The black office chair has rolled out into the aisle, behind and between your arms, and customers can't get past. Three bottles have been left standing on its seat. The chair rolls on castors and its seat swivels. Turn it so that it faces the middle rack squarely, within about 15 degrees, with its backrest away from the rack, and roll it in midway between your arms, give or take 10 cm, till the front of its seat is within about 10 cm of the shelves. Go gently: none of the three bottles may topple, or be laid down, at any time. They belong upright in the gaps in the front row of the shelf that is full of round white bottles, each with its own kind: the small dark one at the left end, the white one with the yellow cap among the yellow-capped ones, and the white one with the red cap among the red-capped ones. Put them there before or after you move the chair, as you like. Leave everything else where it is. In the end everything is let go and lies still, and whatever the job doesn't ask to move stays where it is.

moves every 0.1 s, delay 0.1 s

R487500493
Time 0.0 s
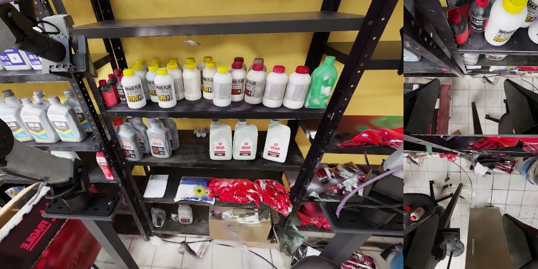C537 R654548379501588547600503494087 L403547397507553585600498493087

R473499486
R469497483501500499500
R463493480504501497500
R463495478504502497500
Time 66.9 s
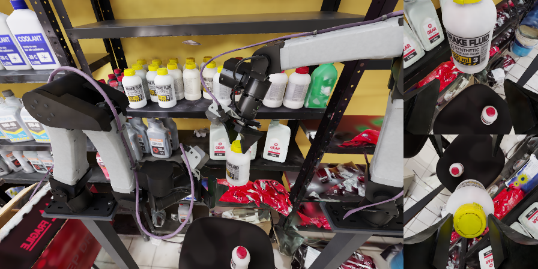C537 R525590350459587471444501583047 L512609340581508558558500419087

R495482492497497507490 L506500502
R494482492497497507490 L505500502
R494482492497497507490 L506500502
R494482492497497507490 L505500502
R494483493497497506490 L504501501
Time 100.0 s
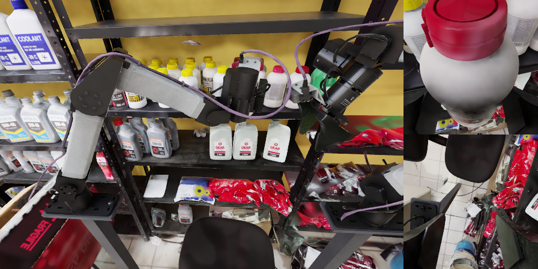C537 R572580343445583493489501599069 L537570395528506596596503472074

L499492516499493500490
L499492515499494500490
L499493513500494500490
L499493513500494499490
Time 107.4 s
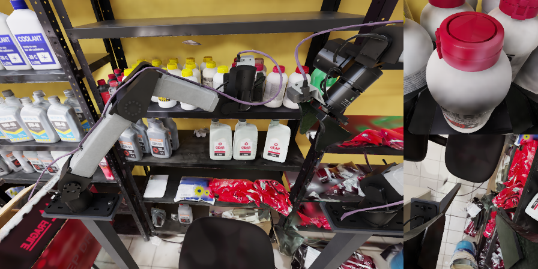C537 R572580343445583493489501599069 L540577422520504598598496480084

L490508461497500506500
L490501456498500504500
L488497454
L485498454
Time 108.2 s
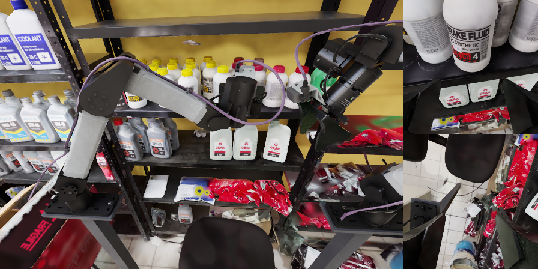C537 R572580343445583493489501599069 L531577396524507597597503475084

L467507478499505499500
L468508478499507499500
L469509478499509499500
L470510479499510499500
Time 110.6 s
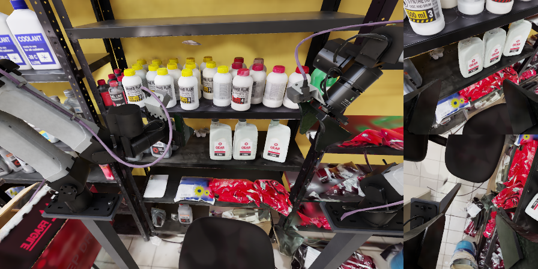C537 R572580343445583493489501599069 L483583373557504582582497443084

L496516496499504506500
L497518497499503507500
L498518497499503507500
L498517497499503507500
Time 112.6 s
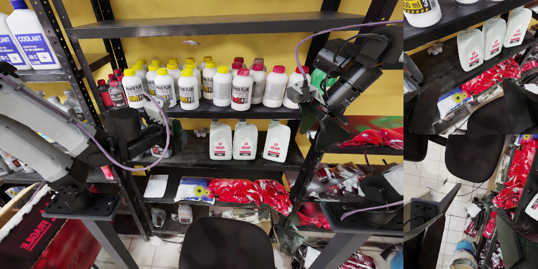C537 R572580343445583493489501599069 L482587372560508580580502440084

hold
L500498501
hold
hold
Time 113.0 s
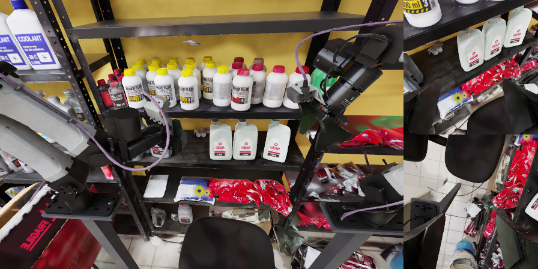C537 R572580343445583493489501599069 L482587372560508580580502440084

hold
hold
hold
hold
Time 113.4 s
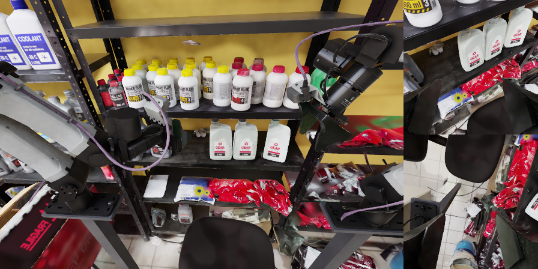C537 R572580343445583493489501599069 L481587372559508580580502440084

done
